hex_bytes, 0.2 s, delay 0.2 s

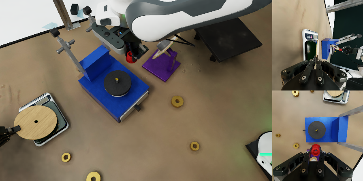R -19 563 409, 0 100 -1, -72 1 69, 33. L -449 699 171, 74 40 53, 32 -92 24, 5. Camera 788, 0 90 43, 100 0 0

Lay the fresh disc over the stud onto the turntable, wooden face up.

800800800800800800FFB7FF8048087FC7F07F8FEC
